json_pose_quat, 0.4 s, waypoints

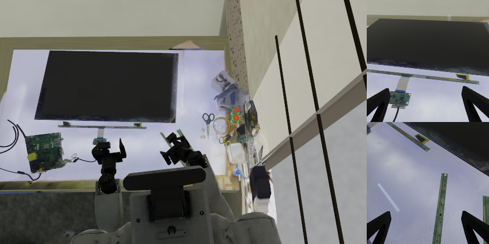R 417 12 49, 53 56 -64, 63 -76 -14, 89. L 437 265 143, 93 4 -37, 3 -100 -3, 89. Camera 44 -38 1406, 34 -2 -94, -10 -100 -1
{"right": {"position": [0.417, 0.012, 0.049], "rotation": [0.202, -0.862, -0.277, -0.375], "gripper": 0.089}, "left": {"position": [0.437, 0.265, 0.143], "rotation": [0.022, -0.829, -0.002, -0.559], "gripper": 0.089}}

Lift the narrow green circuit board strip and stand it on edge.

{"right": {"position": [0.429, 0.006, 0.016], "rotation": [0.201, -0.862, -0.277, -0.375], "gripper": 0.038}}
